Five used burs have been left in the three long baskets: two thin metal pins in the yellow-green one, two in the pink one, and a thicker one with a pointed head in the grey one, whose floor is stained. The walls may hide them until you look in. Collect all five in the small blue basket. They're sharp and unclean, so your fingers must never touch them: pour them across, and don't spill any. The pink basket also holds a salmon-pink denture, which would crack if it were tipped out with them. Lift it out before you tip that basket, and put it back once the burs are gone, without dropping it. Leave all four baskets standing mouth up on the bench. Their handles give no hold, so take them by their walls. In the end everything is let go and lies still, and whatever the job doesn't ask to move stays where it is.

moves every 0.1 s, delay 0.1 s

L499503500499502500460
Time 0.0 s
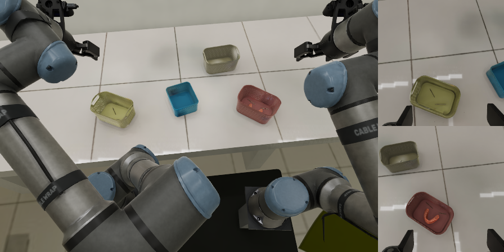C560 R597627381503587550600499496088 L417630387502588548600499497088

L498507500498505501460
L495516500496512501460
L493525501494519502490
L489539501492529502461
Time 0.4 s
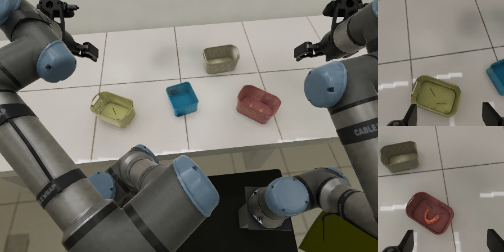C560 R597627381503587550600499496088 L416631387504589546600500493071

L486550501490537502477
L484559501490545502492
L482566501490550501492
L481569501491554498500
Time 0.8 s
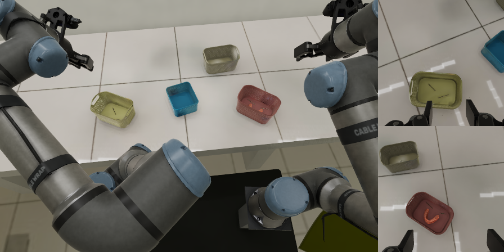C560 R597627381503587550600499496088 L412644388515592535592500461040

L480572501493556496500
L480573500495556494500
L480573500497557492500
L480574500500557489500
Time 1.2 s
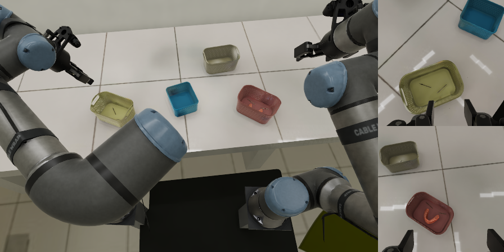C560 R597627381503587550600499496088 L408661388530593519565494424040

L480574500502557487500
L479573500504556484500
L479573501506555482500
L479572501508553480500
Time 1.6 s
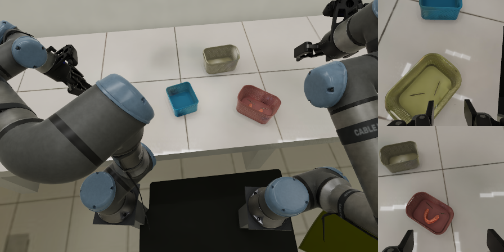C560 R597627381503587550600499496088 L403679388546589502522491403040

L479571501510552478500
L481564501511545478500
L483557500511540479500
L487544500509530483500
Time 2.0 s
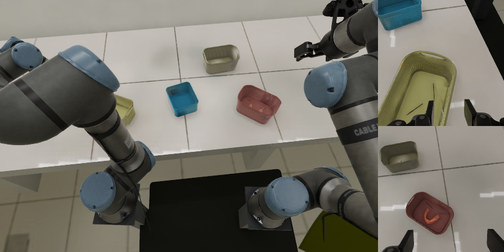C560 R597627381503587550600499496088 L399693389557581488484497401040

L490533500507522487500
L493521500504514491500
L496512500502508495500
L497506500501504497500
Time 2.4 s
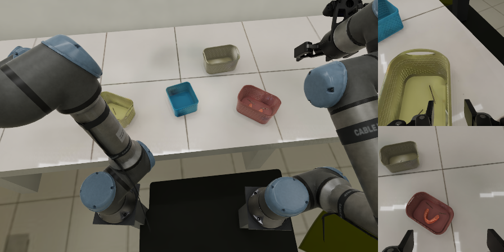C560 R597627381503587550600499496088 L396702389563575480464506407040

L499503500
hold
hold
hold
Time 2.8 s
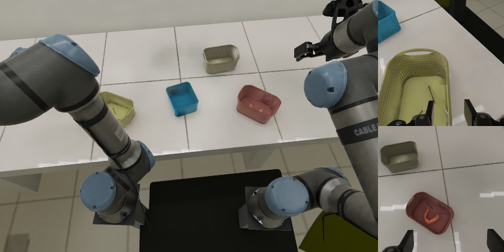C560 R597627381503587550600499496088 L396703389564574479462507408040

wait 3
L501504500
L503507499
L510517496
L517526494
L519532493
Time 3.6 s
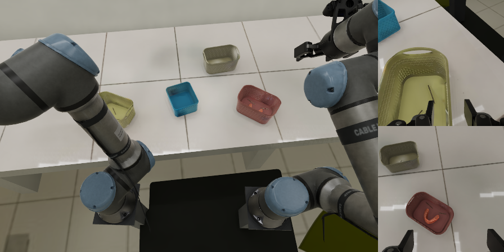C560 R597627381503587550600499496088 L397705388564574479462507408040

L519534494
L517534495
L514533495
L511529496
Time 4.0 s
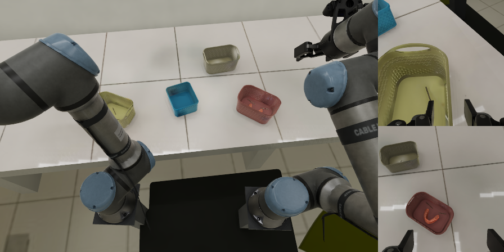C560 R597627381503587550600499496088 L400712387564574479462507408040

L509525497
L507518498
L505512499
L503508499500500500460
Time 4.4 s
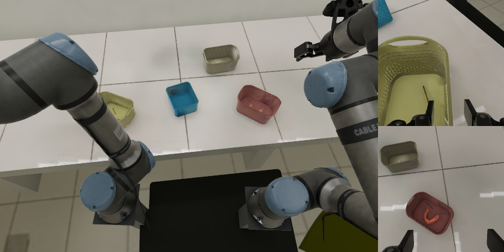C560 R597627381503587550600499496088 L402719386564574479462507408040

L502505500500500500460
L502504500500500500460
L502502500
L502502500500500500469
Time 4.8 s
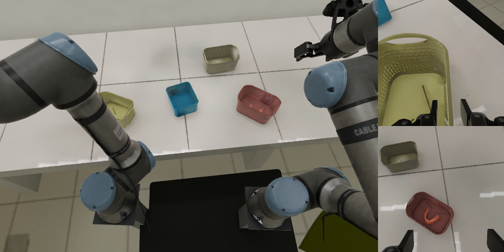C560 R597627381503587550600499496088 L403720386564574479462507408023

L502501500500500500485
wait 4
L502495500
L503490500
L511477504499502502497
L518466507499504504497
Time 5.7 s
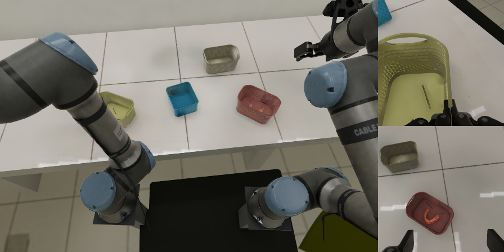C560 R597627381503587550600499496088 L404719386564574479462507408004

L533453515497509511497
L547445521496513517497
L560441526495517525497
L570440530494519530497
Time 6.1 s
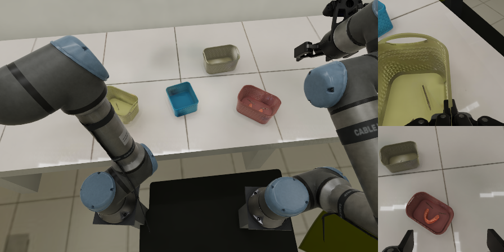C560 R597627381503587550600499496088 L410710389557578473456502410004

L575442532495520536497
L578444534496521540497
L578448534497521543497
L578451535499521545497
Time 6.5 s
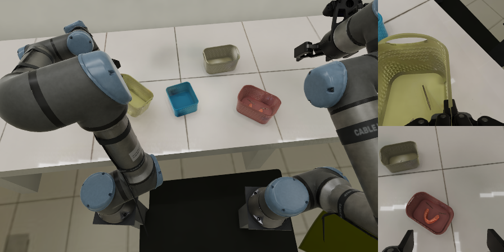C560 R597627381503587550600499496088 L430695397523589461442480421004

L574455533501520544497
L570459532503519543497
L567463531505518542497
L564465530506517541497
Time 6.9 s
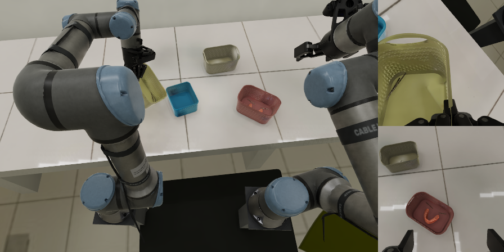C560 R597627381503587550600499496088 L445686404488591460441461430004

L562468530507517541497
L561470529509517541497
L557474527509516538497
L553478526510515536497
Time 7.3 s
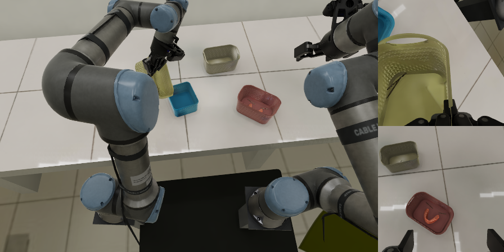C560 R597627381503587550600499496088 L462678411449581470448444435004

L543485521509512529497
L533491517507509522497
L522495511505506514497
L513497507503504508497
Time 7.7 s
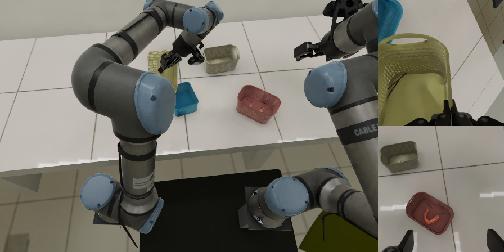C560 R597627381503587550600499496088 L471675415431569481455438436004

L507498504502502504497
L503499502
hold
hold
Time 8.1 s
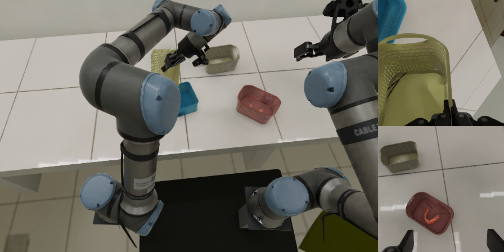C560 R597627381503587550600499496088 L473675416427566484457437436004

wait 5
L503501499500500503497
L506502498501500505497
L514505495504500512497
L521508492506500517497
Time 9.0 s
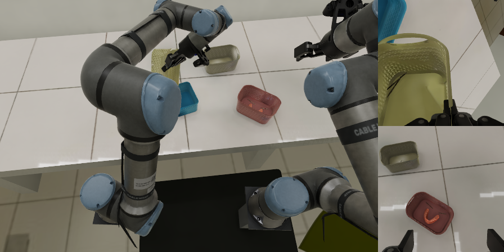C560 R597627381503587550600499496088 L474675416425564484459436435004

L527510490508500522497
L531512489509500525497
L531513489509500525497
L530512490508500524497
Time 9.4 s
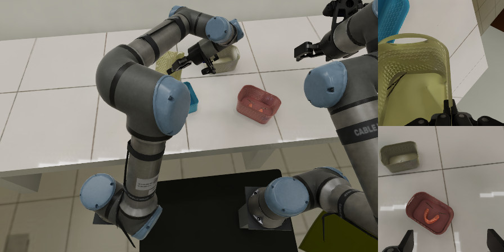C560 R597627381503587550600499496088 L481677414414550488471434431004

L527511491507501522497
L525510492507501520497
L522509493506501518497
L521509493506501517497
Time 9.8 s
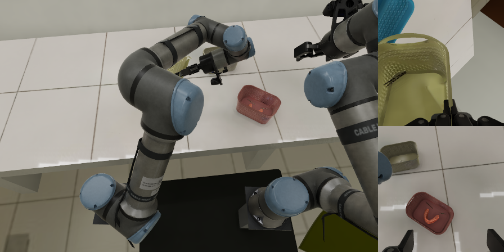C560 R597627381503587550600499496088 L487680411407535491483435426004

L520508493506500516497
L519508493505500516497
L519507493505500516497
L519507494505500515497
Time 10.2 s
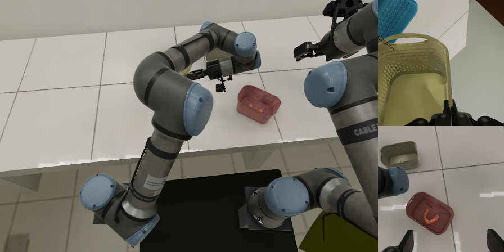C560 R597627381503587550600499496088 L492682410403522492491436423004

L518506494505500515497
L518506494505500515497
L516505494505500514497
L515504495504500513497
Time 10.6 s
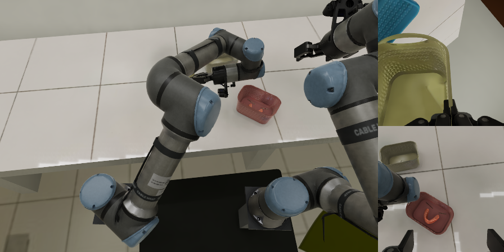C560 R597627381503587550600499496088 L495683409401512493498439421004

L510503496503500509497
L507502497502500506497
L504501498501500503497
L502501499
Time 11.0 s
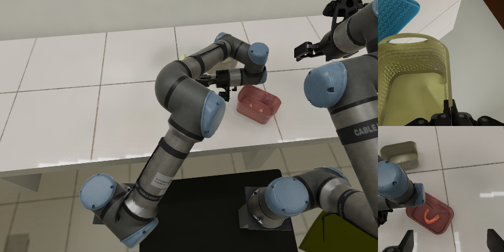C560 R597627381503587550600499496088 L498684408400504493503441419004

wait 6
L499494499
L498489499500500499497
L488478496498498493497
L479468494496496487497
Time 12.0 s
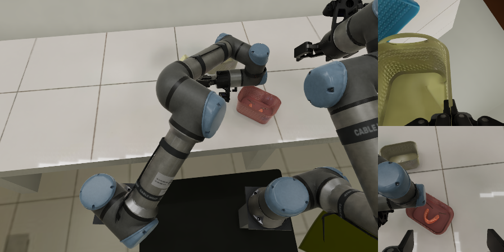C560 R597627381503587550600499496088 L498683407400503493503441419004

L461467490493492476497
L446468486491489467497
L432476483490487458497
L424483481490486452497
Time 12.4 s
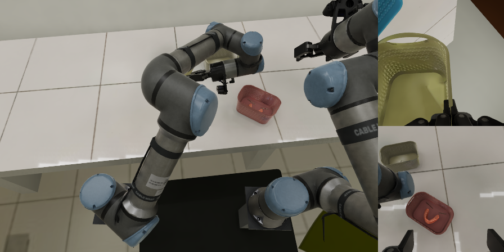C560 R597627381503587550600499496088 L489675405404523485497436423004

L418492479491485448497
L416499478493485446497
L414506478495484444497
L414511478497484443497
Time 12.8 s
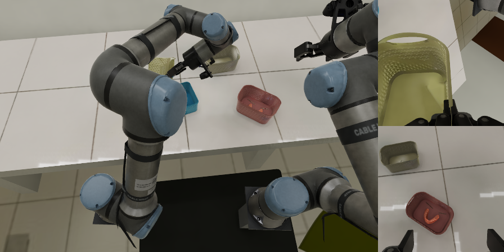C560 R597627381503587550600499496088 L471673401421554471482434427004

L414517479499484443497
L415520479501484442497
L415525480504484443497
L415529480506484443497
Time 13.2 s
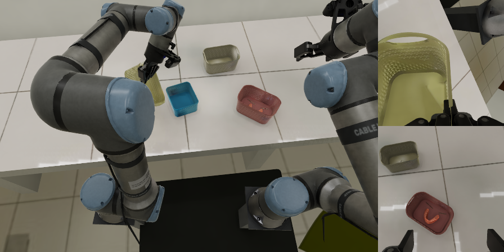C560 R597627381503587550600499496088 L450677396459581459463444426004

L416535480508483444497
L417539481510483445497
L419547482512483447497
L421553482513483449497
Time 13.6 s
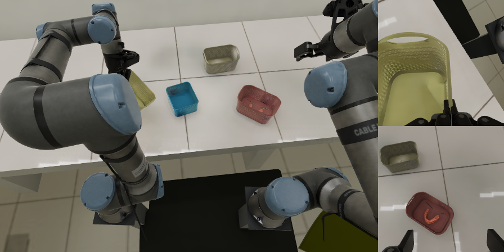C560 R597627381503587550600499496088 L430686391507591459453467418004

L427564484514485453497
L432574485514486457497
L446576488512489467497
L459576490510491475497
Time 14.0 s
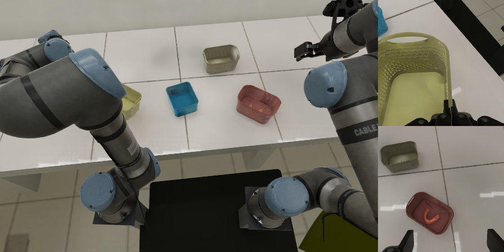C560 R597627381503587550600499496088 L412700388548583470456493411004

L473562493506494484497
L484550495504496490497
L492533497502498495497
L496521498
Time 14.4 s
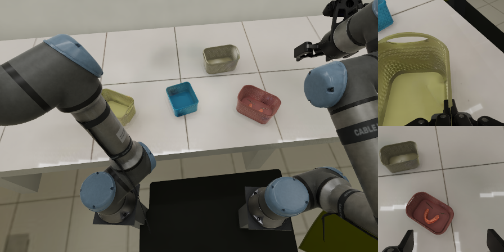C560 R597627381503587550600499496088 L404717386563575479462506408004

L498512499501499499537
L499507499500500500537
L500504499500500500537
L500502499500500500537
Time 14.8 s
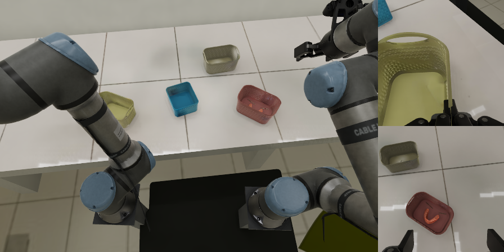C560 R597627381503587550600499496088 L403720386564574479462507408011

L500501499500500500529
L500501499500500500514
hold
hold
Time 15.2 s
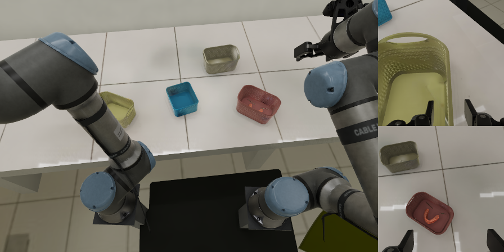C560 R597627381503587550600499496088 L403720386564574479462507408040

R499505502499500500460 L500495500
R498509503498501501460 L500490500
R494523508496502502460 L500475500
R491536512494502503490 L500461501
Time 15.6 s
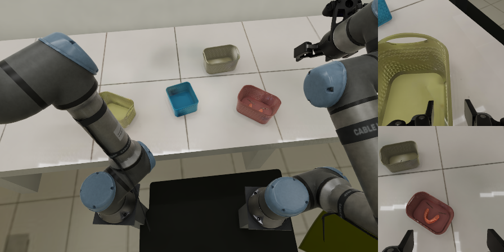C560 R597628381502587549600499496081 L403719386564574479462507408040

R486555518490504505460 L518451505501505501500
R482570524487505506476 L537445509501511502500
R478584528485506507487 L561448513501517502500
R476593531483507508487 L579454517501522503500
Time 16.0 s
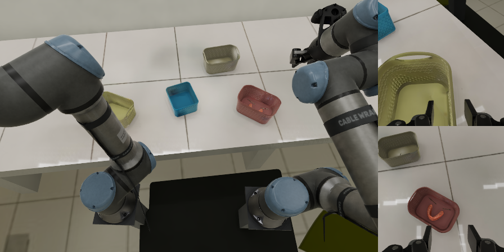C560 R594639385500590543600503493043 L407709387563574477459507409040

R475599532482507508500 L592462519501526502500
R474601533481507508500 L599468520501528502500
R474603533481508507500 L601474521500528500500
R474603533481508507500 L601478521500528499500
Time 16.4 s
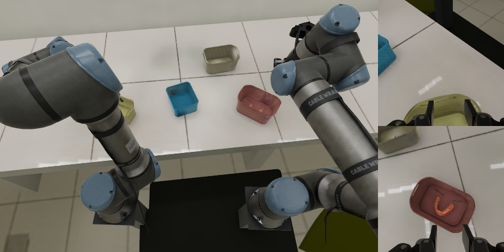C560 R588662393496595530599508487034 L427700391556576466441507419040

R475601533481508507500 L591483519499525499500
R475599532482508506500 L581487516499523498500
R478589528483507505500 L563491512499517499500
R481579524485506505500 L548494509499513499500
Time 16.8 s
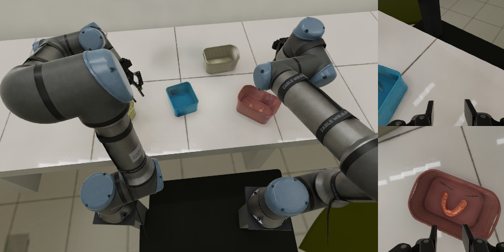C560 R582686402492599515597511479034 L449696395547575454425507434040

R485560519489504503500 L531496506499508499500
R489544515492503503500 L519497504499505499500
R493528510495502502500 L510498502
R496516506497502501500 L505498502
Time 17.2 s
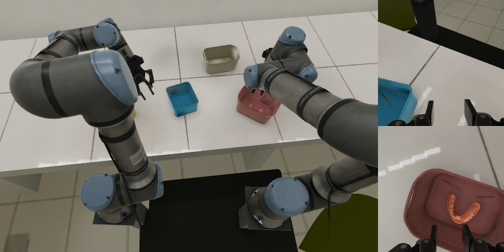C560 R578703407489599504596512474034 L458695396544574449420507441040

R498509504 L503499501
R499504502 L502499501
R500502502
hold
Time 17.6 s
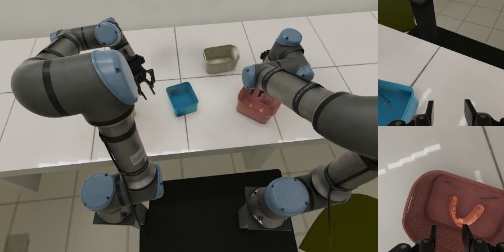C560 R577705407488599503595512473034 L459695396544574449419507441040

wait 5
R499504499500498500500
R499508498
R499520497500496500500
R499532495500496500500
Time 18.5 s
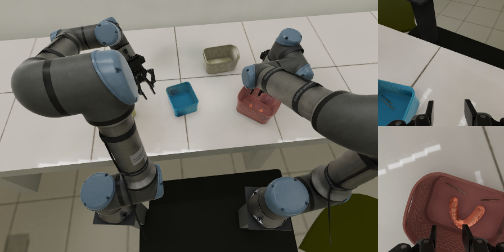C560 R577706408488599503596512473034 L459694397544574449419507441040

R499542496500496500500
R499548496
R499543497
R499536498
